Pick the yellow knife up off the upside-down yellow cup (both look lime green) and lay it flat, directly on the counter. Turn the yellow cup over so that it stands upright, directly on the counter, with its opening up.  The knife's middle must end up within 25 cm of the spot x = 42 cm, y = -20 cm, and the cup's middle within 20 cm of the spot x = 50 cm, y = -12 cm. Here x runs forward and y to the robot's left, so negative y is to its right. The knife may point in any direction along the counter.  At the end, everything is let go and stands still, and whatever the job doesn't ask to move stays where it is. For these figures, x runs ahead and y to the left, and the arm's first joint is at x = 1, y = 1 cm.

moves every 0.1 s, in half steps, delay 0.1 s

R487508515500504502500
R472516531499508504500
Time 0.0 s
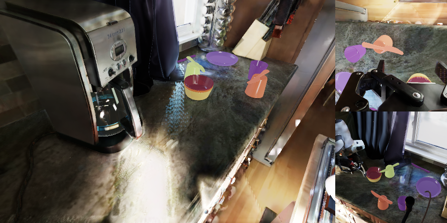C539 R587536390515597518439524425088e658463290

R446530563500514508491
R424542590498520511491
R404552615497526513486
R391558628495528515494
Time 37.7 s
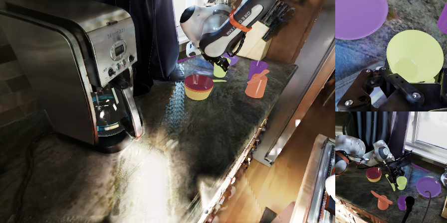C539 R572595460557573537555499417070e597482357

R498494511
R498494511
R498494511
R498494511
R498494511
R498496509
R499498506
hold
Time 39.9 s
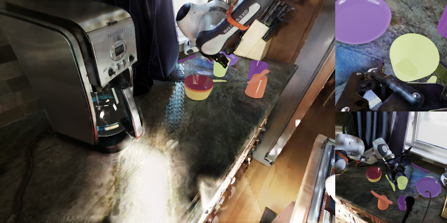C539 R569589461559570539555501416088e596482356

R470404468493500504500
R481428471491500504500
R488448474491500504500
R493466479491500504500
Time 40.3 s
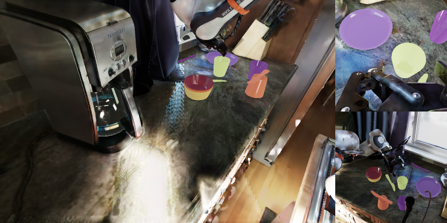C539 R564574458560569541554502416088e598478351

R493476479491500504500
R494482481489498505500
R494486481489498505500
R496488482491498504500
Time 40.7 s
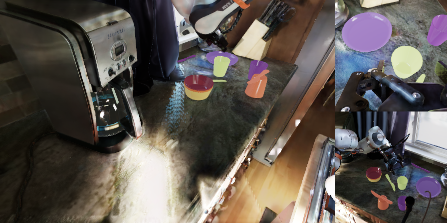C539 R563570458560569540554502416088e599476350

R496492482491498504500
R496494482491498504500
R496498482490498502500
R496498482490500502500
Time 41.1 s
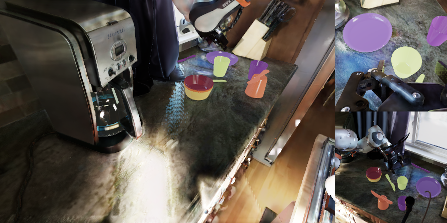C539 R563569457560569540554502416088e599476350

R497500484491500504500
R497500484491498504500
R497502486491498504500
R497502486491498504500
R497502486491498504500
R497502486491498504500
R497502486491498504500
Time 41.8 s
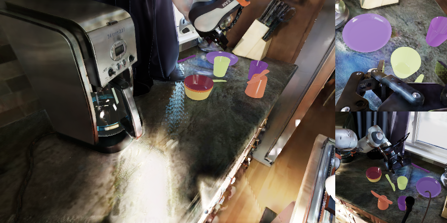C539 R563569457560569540554501416088e599476350

R497500488493500504500
R500500492495500503500
R501500494
R503502497
